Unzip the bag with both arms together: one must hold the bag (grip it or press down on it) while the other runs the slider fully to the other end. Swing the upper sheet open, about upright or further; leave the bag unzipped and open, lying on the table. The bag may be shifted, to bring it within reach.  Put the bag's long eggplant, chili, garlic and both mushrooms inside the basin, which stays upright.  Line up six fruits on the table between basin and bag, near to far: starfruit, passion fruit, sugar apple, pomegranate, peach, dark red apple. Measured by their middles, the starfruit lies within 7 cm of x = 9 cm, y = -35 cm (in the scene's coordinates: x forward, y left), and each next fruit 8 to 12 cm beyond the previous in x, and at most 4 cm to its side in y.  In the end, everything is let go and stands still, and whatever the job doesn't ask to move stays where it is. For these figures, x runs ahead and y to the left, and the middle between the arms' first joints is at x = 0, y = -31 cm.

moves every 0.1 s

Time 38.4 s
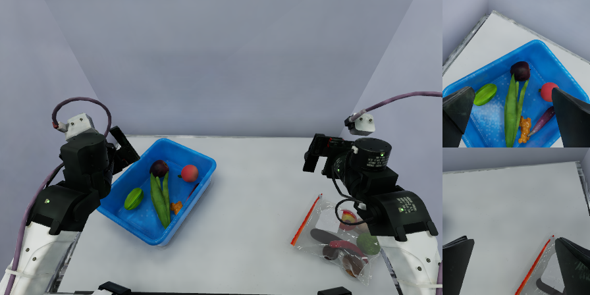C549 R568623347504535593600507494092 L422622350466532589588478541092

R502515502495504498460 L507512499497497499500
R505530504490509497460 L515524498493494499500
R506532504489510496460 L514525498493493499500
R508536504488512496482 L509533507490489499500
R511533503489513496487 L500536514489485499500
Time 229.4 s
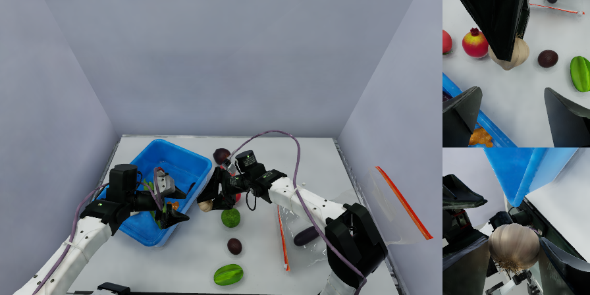C549 R483670337412547503547588496051 L472664331592533523524499403075

R500502500 L511503506
L522507511
L529510515
L532511519
L530510521500496499500
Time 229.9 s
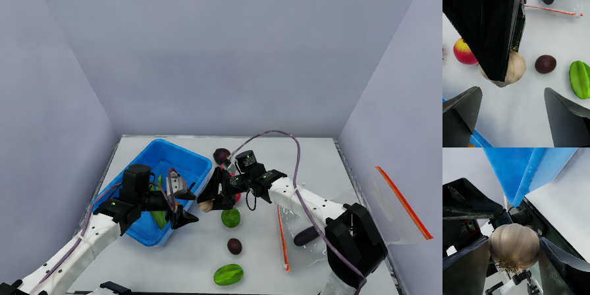C549 R483670336412547503547588497051 L480668332592534519521498402075

L530507521501496499500
L524504519502496499500
L517502517502496499500
L509499515503496499500
L505497512503497498500
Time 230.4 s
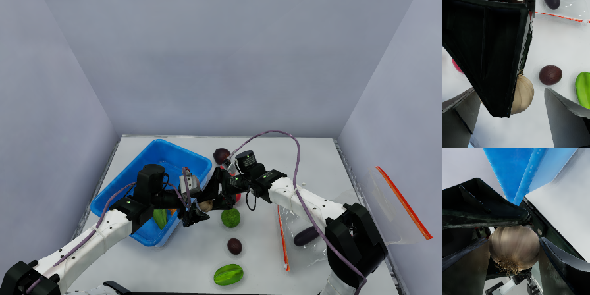C549 R483670336412547503547588497051 L487670335592535521523498403075

L504498509502497499500
L503499508
L503500507
L503500506
L503500505500499499460
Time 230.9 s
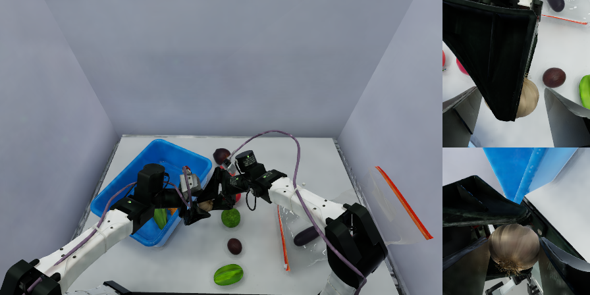C549 R483670336412547503547588497051 L487670336591534523525499403070

L502499504500500499460
L501498502501500499460
L500498503501499500460
R500501499499499501522 L500497503501499500460
R500501499499499501522 L500497503502499500460
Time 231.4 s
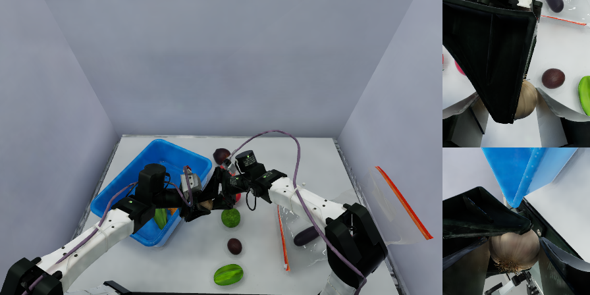C549 R483670337412547504547588497060 L488670336591534522525498403052

R500500499499499501521 L500497503
L500498501
R513494500 L486495498500499501490
R527487500 L471491497499497503490
R534483499 L464488495499497504490
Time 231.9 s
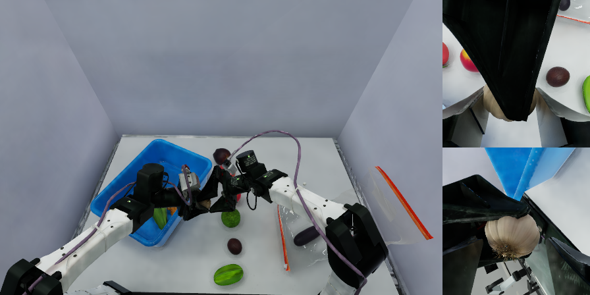C549 R485669336411546501546589496072 L484670338590536526529498404052

R544478502502502497500 L459484502501496505490
R547476503504503495500 L463482507502498505490
R546479502505502492500 L466484511501499505490
R545479505506503491500 L468490518500497507490
R544479507507503490500 L471496523499495509490
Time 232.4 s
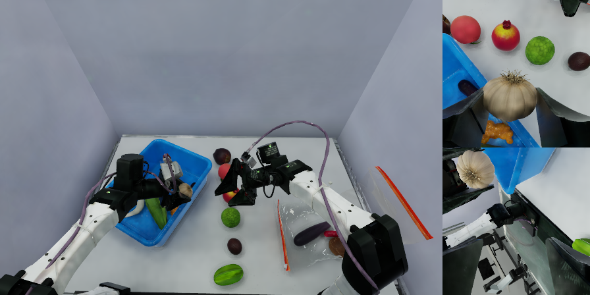C549 R500662338414551506551586498072 L470665346584541536539502408052

R542482507507503489500 L475499524498494509490
R541486508508505486500 L475500530499492510490
R539489509509506483500 L474500535499491511490
R537491508509506483500 L476500537500491511490
R540489510510507482500 L476502539500491511490
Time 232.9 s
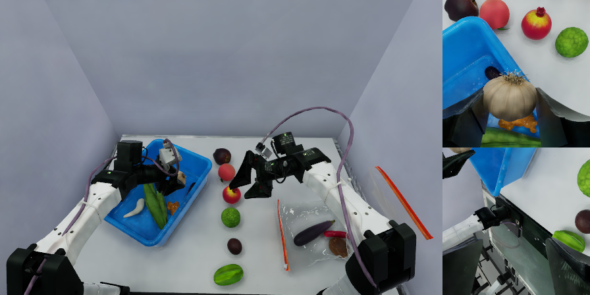C549 R511657341422561514562578502072 L464666359575550544548505412052

R543489511510508481500 L476503539500490510490
R543489511510508481500 L478502538500491510490
R545488512510508481500 L477505540500490510490
R548488513511508480500 L477507541501490510490
R548488513510508481500 L478508538501490510490
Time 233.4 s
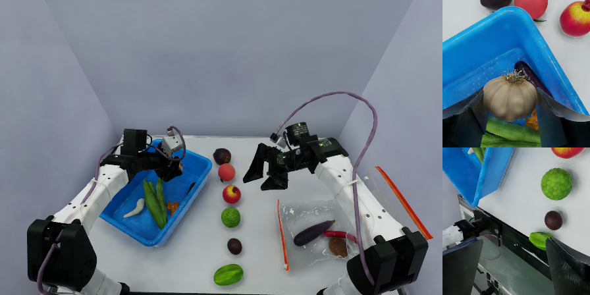C549 R524653346436572527575565505072 L458670374563558551557509418052

R551488514510509480500 L477514538501489511490
R552488515510509480500 L478516538502489511490
R551489514509508481500 L479515537503489511490
R552489515509508480500 L481520535503489510490
R553491516508508480500 L483523533504489510490
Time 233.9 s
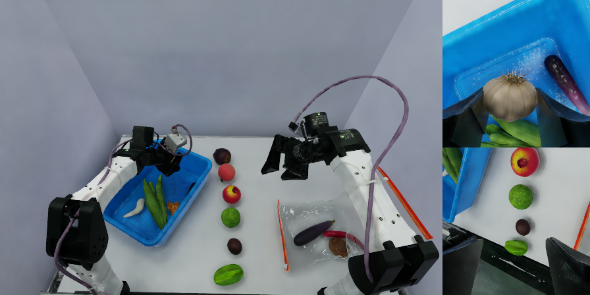C549 R539648351452578541586550505072 L452682386548567557565516426052

R550492516508508480500 L487522530504490509490
R550495517507509480500 L489526527504491508490
R549497516507509479500 L491531522503491507490
R547496516506509480500 L494531518503492506490
R547494516507509480500 L496538512502492506490
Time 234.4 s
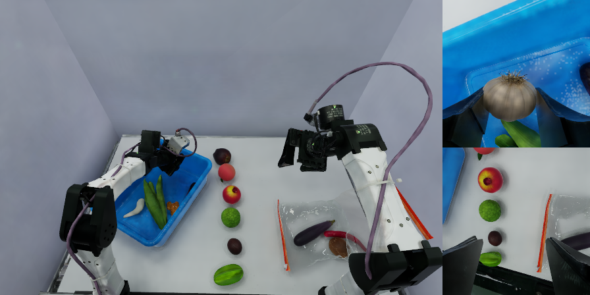C549 R552644356471580552595533503072 L448693395535569563571524434052

R547493517508510479500 L497545507501492506490
R544494515508510480500 L497542505501493506490
R545493516509511478500 L498539503501494505490
R546489518512511477500 L498533503502494504490
R539488517511510481500 L498520503502495503490
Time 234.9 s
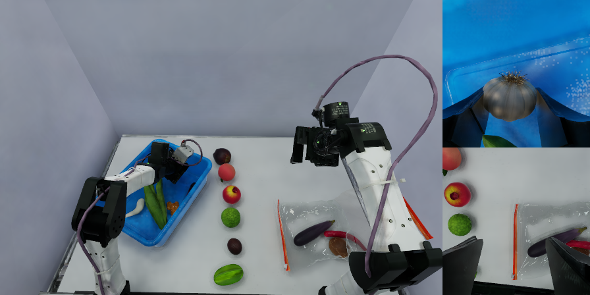C549 R563644360490581558599513499072 L448709396526572565574529439052

R538486516510508486500 L499511502502497502490
R536487513507507490500 L499503502
R536487511506506493500
R531486511505505494500 L500502498
R526487511505504495500 L500503496
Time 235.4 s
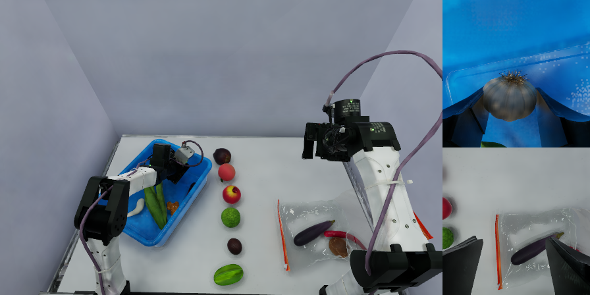C549 R572641363499578563600506495072 L448710397524570567574531441052

R521490511503503495500 L500504496
R519495509502503496500 L501503497
R518496509501503496500 L501500499
R519496507501503497500
R517495507501503497500
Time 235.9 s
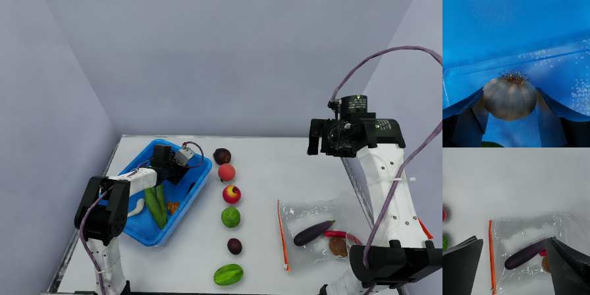C549 R576639365501576565600503494072 L448711396524571567574531441052

R515497505501503497500 L500499500500500500516
R511498503500503497500 L500499500500500500516
R510499502500503498500 L500499500500500500515
R509499502500503498500
R509499502500503498500
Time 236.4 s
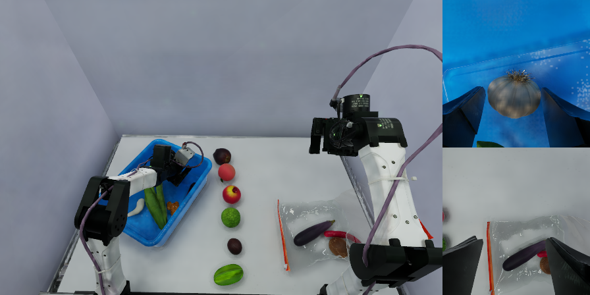C549 R577639365502576565600503494072 L448711396524571567574531441067

R509499502500503498500
R507499501
R505499500
R503500499
hold
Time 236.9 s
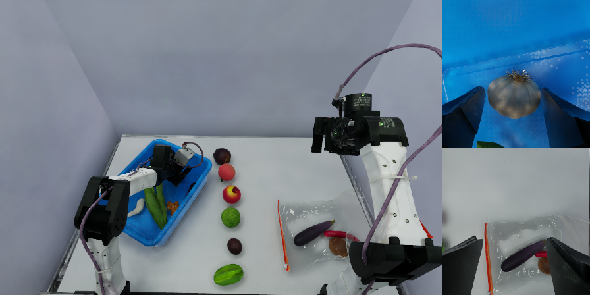C549 R579638366504576565600502492072 L448711396524571566574531441067

hold
L500490495
L500482490
L500473486
L499464483
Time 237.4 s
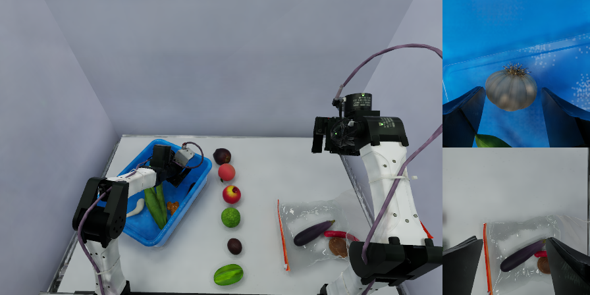C549 R579638366504576565600501492072 L448709394523572566574530440067

L498455482501501499500
L496452479500502498500
L495454477498503498500
L498455474497504498500
L502455473497505497500
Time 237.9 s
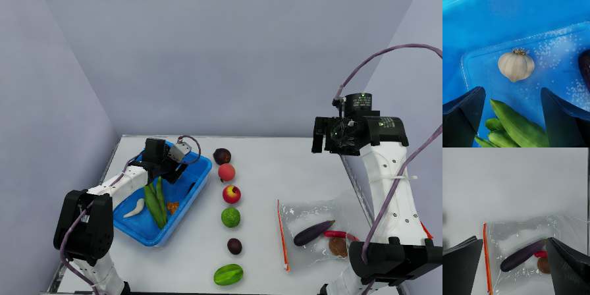C549 R579638366504576565600501492072 L447695388525571566574530440067

L503452475498506497500
L510449476499506496500
L517448476500507495500
L521451474500508495500
R499498500 L530460471499508495500
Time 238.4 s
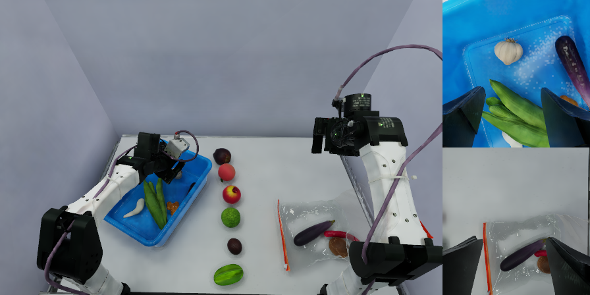C549 R579639366504576564600501492072 L449680379529572563572527436067

R499498500 L537467470499509494500
R499498500 L539472471498508494500
R499498500 L541479473498507494500
R499498500 L542484476499506494500
R499498500 L542486478500505494500
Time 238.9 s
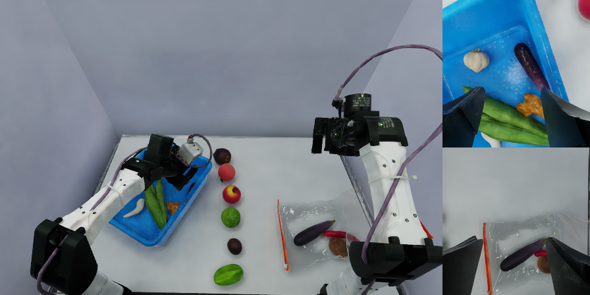C549 R579639366504576564600501492072 L465675368539573556566521428067

R499498500 L542491480500504494500
L539496481500502495500
L538501483500502495500
L538504484500501496500
L539506486501501496500
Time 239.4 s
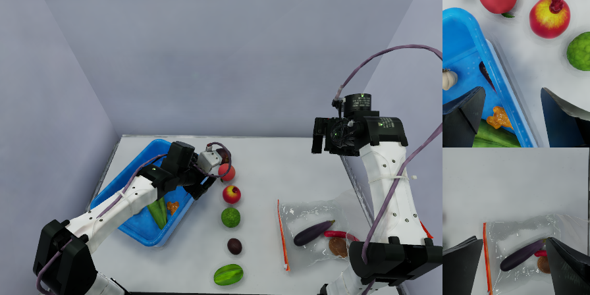C549 R579639366504576564600501492072 L482675359546572552561517423067

R500498500 L539507488501501496500
L540510489500501496500
L540514489499501497500
L540517490499501497500
L541517489499501497500
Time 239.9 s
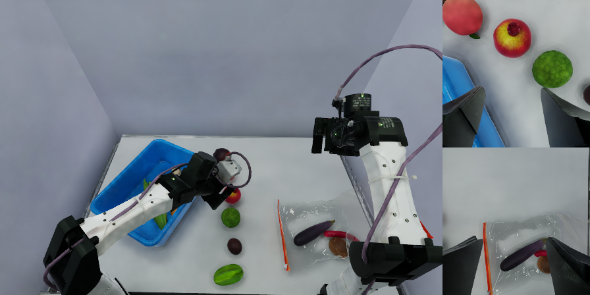C549 R579639366504576564600501492072 L498678352551570549558514420067

L541516490499501497500
L541515490499501497500
L542514490499501497500
L544510491500501496500
L545505493501501495500
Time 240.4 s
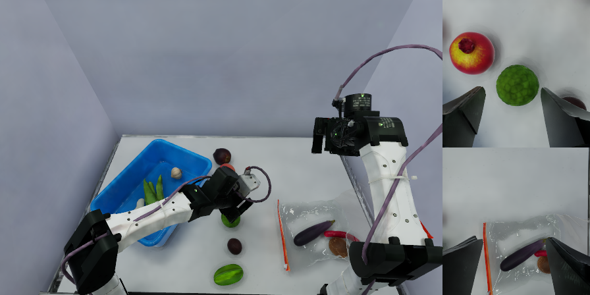C549 R579639366504576565600501492072 L512687343554573543554510416067

L548500495502501494500
L549498496503501493500
L550498495503501493500
L549500494502502493500
L550500494502502493500
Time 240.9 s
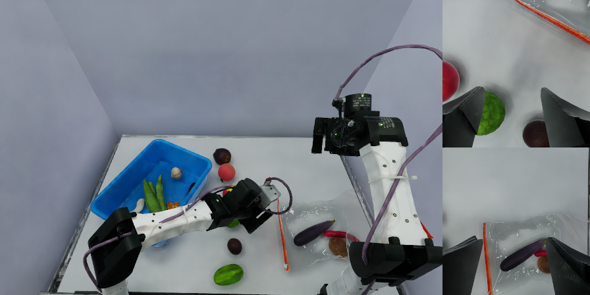C549 R579639366504576565600501492072 L528691336558571540550507414067

L549500494501502493500
L550500494501502493500
L551501493501502493500
L550501493501503493500
L550503492501503493500
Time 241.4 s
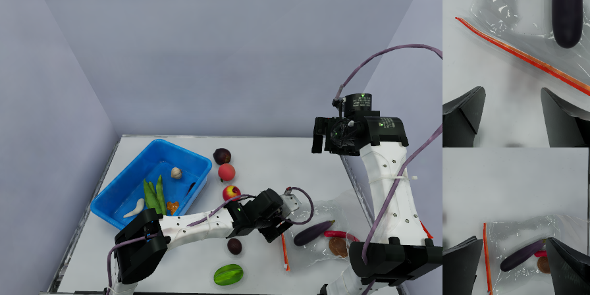C549 R579639366504576565600501492072 L544696330563569535546504411067

L549503492500504493500
L547503493500504493500
L537499496501503493500
L531500498501502494500
L528499499501501495500
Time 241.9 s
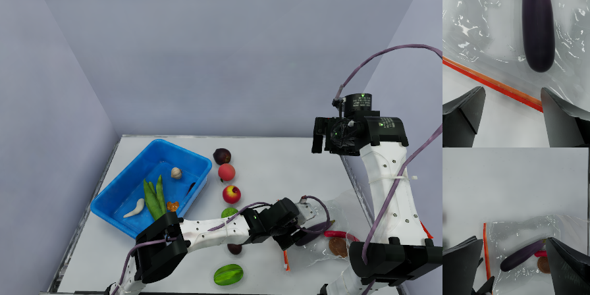C549 R579639366504576565600501492072 L556700326566568532542502409067

L529498500501500495500
L527499500501500495500
L522500500501500496500
L519499502501500497500
L518498504502500497500
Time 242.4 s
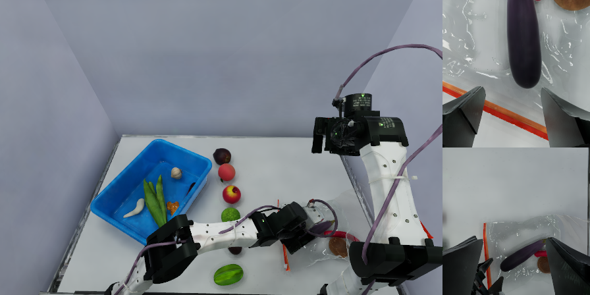C549 R579639366504576565600501492072 L562702324568567531541500409067

L517497503502500497500
L515499502502500497500
L514499502
L512498503
L511495504502499497500
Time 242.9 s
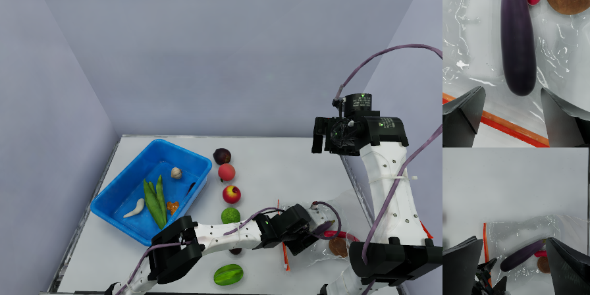C549 R579639366504576565600501492072 L565704323568567530541500409067

L510493505502499497500
L510493506502499497500
L510493505502499497500
L509495505502500497500
L506497504
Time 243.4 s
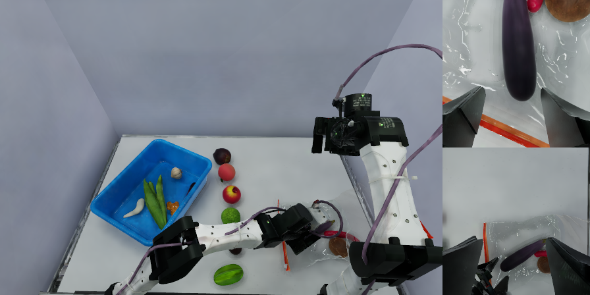C549 R579639366504576565600501492072 L567703324569565532541500409067

L504498502
L503498502
L502497501
L501498501
hold
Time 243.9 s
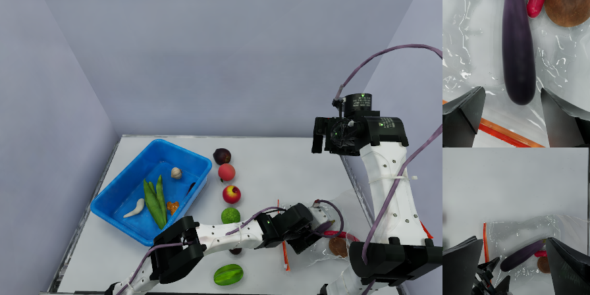C549 R579639366504576565600501492072 L568702324570564532541500409067

hold
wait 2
L511509502500496501500
L521516504500493501500
L521517504499493501500
L516524502498494503500
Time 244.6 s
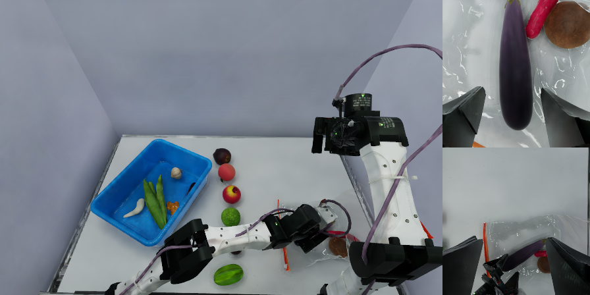C549 R579639366504576565600501492072 L575704326570562536544501410067

L509524503497496504500
L509516507498496503500
L507514506498497502500
L504514505498497503500
L503513505497498503500
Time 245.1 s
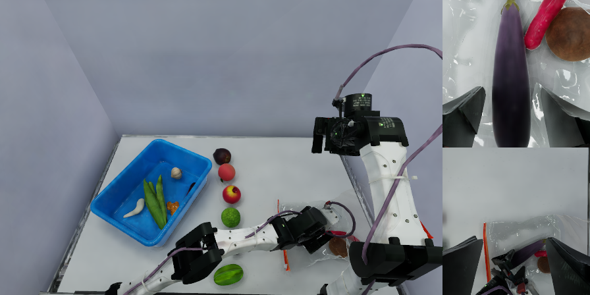C549 R579639366504576565600501492072 L580709328569562537546501411067

L502513505497498503500
L500513504497498503500
L498513502497498503500
L499512502497499503500
L500511503498499502500
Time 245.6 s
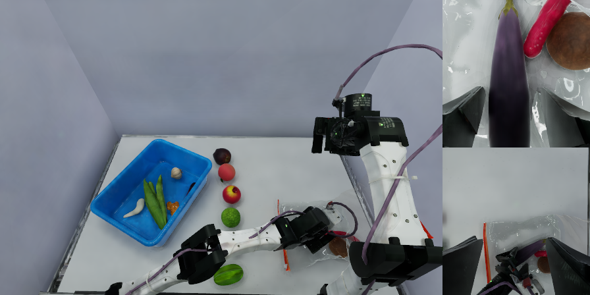C549 R579639366504576565600501492072 L583712329569562537546501411067

L499509502498499502500
L497508500498499503500
L496506500498499503500
L496505500498499502500
L495505501498499502460
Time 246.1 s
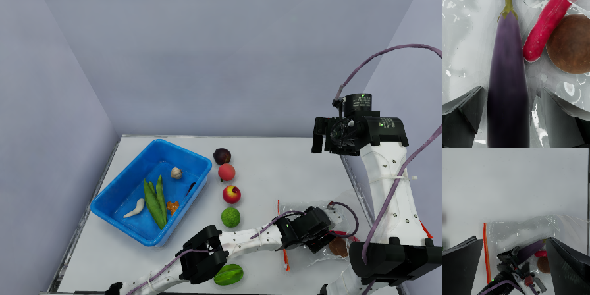C549 R579639366504576565600501492072 L584712329569562537546501411062

L494506500498499502460
L495506500498499502460
L495506499498499502460
L495506499498499502460
L495505499498499502460
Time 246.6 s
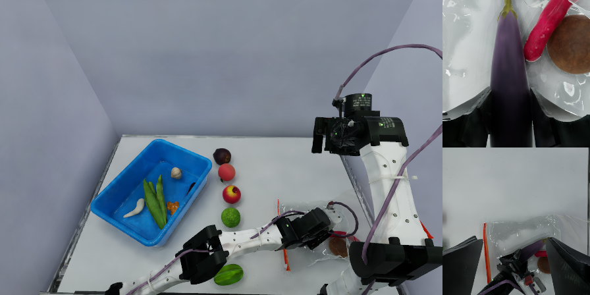C549 R579639366504576565600501492072 L584712329569563537547501412042

L495505499
L495505499
L496505499
L496505500
L496505500
L496505500
L496505500
L496504500
L496504500
L496504500
L496504500
L497504500
L497504500
L497504500
L497503500
L498503500
L498503500
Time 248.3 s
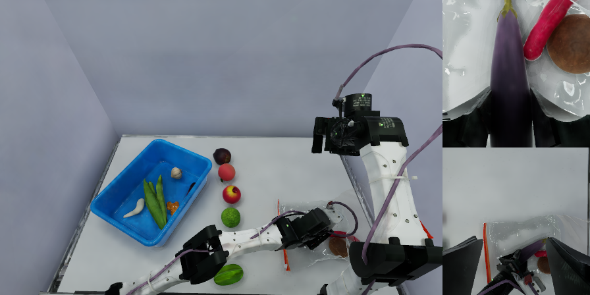C549 R579639366504576565600501492072 L583713329568563537547500412042

L498502500
L498503500
L498503500
L498502500
L498503500
L498502500
L498502500
L498502500
L499502500
L499502500
L499502500
L493489500
L486475500500499501490
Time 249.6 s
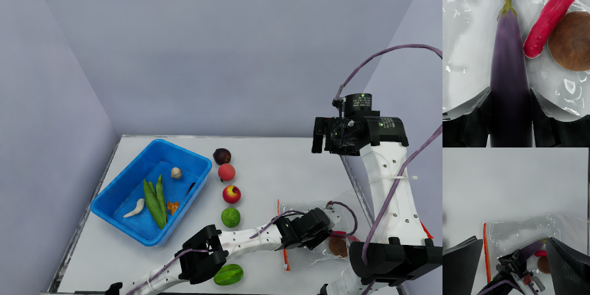C549 R579639366504576565600501492072 L581713328567565537548500412042

L483466500
L480457504
L480448508502499495490
L481442511503499492490
R502501490498495498500 L482436516504498489490
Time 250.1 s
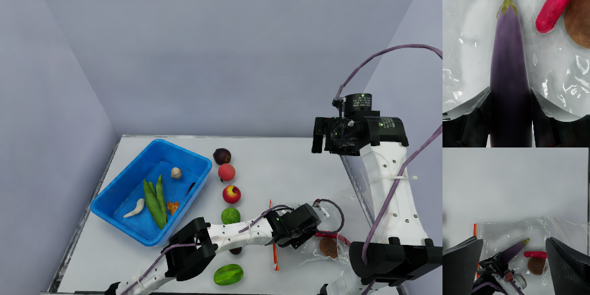C549 R579639366504576565600501492072 L565712329555576535550503414042

R503502479496490496500 L486432518506498486490
R504503471495486495500 L491429517507499484490
R505505473494489496500 L508430515508500481490
R506514475492488495500 L509428516509501480490
R505523479490486495500 L505430517509501480490
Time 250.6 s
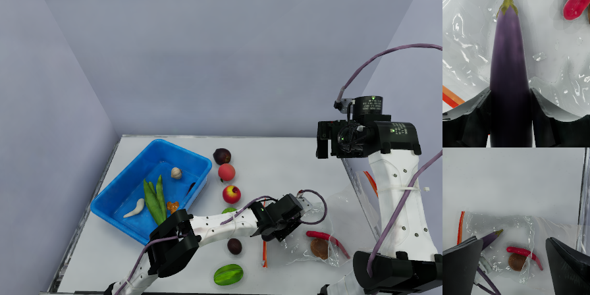C549 R580636360500575566600496504072 L550707332550579535555503416042

R506530480488484494500 L497432518509501481490
R506529481488483494500 L495428524510500480490
R504521485491487496500 L509430523511501479490
R503519484491486496500 L508433522511502480490
R503519483491486496500 L508437520511503480490
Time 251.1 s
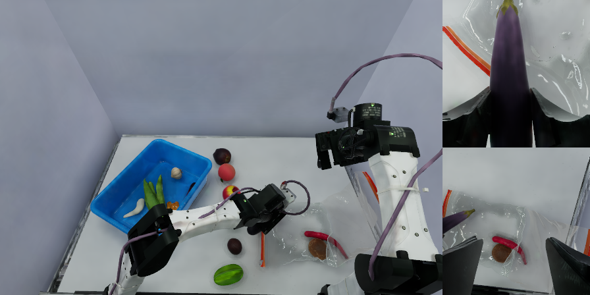C549 R582642356495580560598491520072 L538701336548580536558502419042

R504523481489483495500 L498438520511503481490
R505527480488482494500 L493434525511502481490
R504527480488482494500 L495431528512501480490
R505529479488481494500 L495431528513502480490
R505529478488481494500 L493435526513502482490
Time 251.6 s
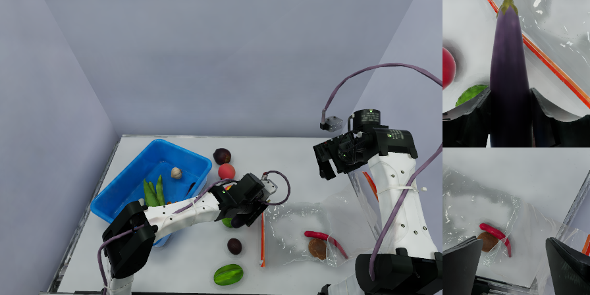C549 R583648353491585552591486539072 L523696341547580537561501421042

R505528478489481495500 L493440524512503483490
R505529477489481495500 L491440525512503484490
R505530477489481495500 L489441526512503484490
R505530477489481495500 L489442525512503485490
R505532477488481495468 L488443525513503485490
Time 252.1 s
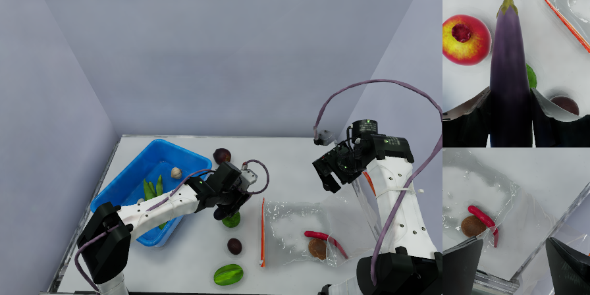C549 R586656348489590542580483558068 L508690346547580538564499423042

R505533477488481495468 L487443525513503486490
R505533477488482495477 L488445525513504487490
R505533477489481495500 L486445526514503487490
R506531478490481495500 L485446527514504487490
R507530479490482495500 L485448526514504488490
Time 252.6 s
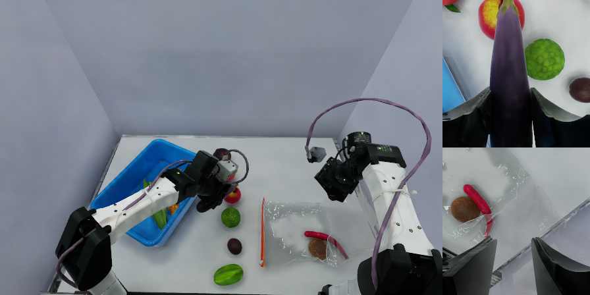C549 R587666342488594531565484575040 L493685350546580539567497426042

R507529480490482495500 L484447527514504488490
R507530481490481495500 L483447528515504489490
R508529480490482494500 L484448528515505489490
R509528480490482494500 L483447529516505489490
R509527480490482493500 L482446531517505489490
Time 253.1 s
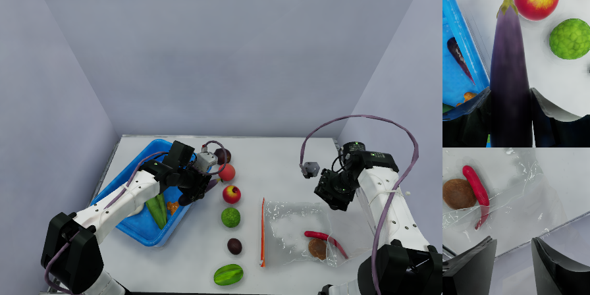C549 R589675339488597521547487587040 L477681355544582537570495429042

R508526480490482494500 L484445532518505490490
R508526479489482493500 L482446534518504490490
R508526479489481493500 L481447536519504491490
R507525479489482493500 L482447538521504491490
R506525479488482493500 L478457539521503493490
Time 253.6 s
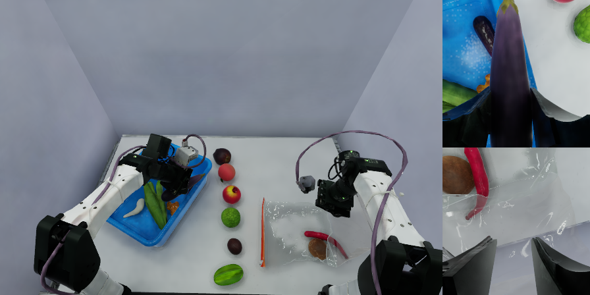C549 R592682336493599513528490596040 L462680358544582537573491432042

R505523479488481493500 L478464539521503493490
R505522480488482494500 L482468539521504494490
R506528477488484495500 L486481537520505494490
R506534475489486496500 L490494535519505495490
R505537473489488497500 L494503535519505495490
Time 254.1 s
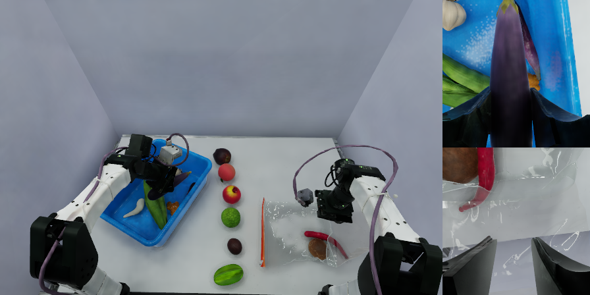C549 R594690332498600505510495599040 L449684361543582538576491435042

R505534476491490497500 L498508537520505496490
R504529480492491497500 L502510541521504496490
R505526482493493498500 L505511543521504496490
R503520483493495498500 L507513543521504496490
R502514484493497499500 L508513545522503496490
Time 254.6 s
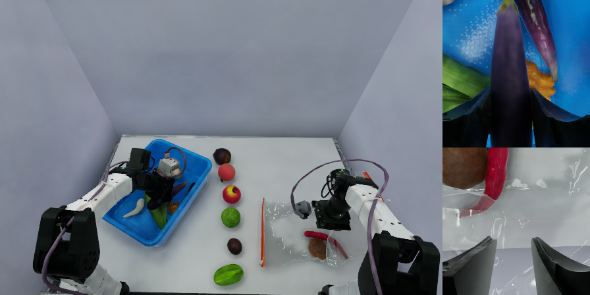C549 R595698330501600503501497600040 L445700360542583537576490436042

R502510484493499500500 L510510545523503496490
R501509483493499500500 L511508545523503496490
R500509481492499501500 L510505545523503497490
R500509480492499501500 L507505540519502499490
R500507481492500501500 L506500534516501499490
